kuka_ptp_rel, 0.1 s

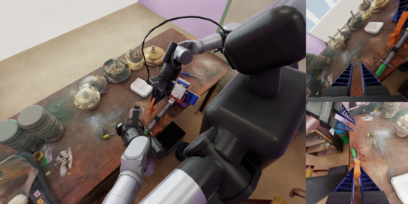R joints -71 -48 64 -101 -97 49 -110, 354 62 193, -2 72 -69, 98 -14 -17, 16. L joints -21 98 -55 -143 -13 38 25, 367 237 200, 75 -31 -58, -60 -69 -41, 26. Camera 49 386 910, 37 -39 -85, -72 -69 0

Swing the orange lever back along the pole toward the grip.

R: PTP_REL {A1 1.13, A2 -0.62, A3 0.52, A4 -0.85, A5 1.16, A6 -0.68, A7 -3.08}
R: GRIP(0.0)
L: PTP_REL {A1 -2.88, A2 1.57, A3 -0.51, A4 1.67, A5 7.92, A6 -5.18, A7 4.38}
L: GRIP(26.6)
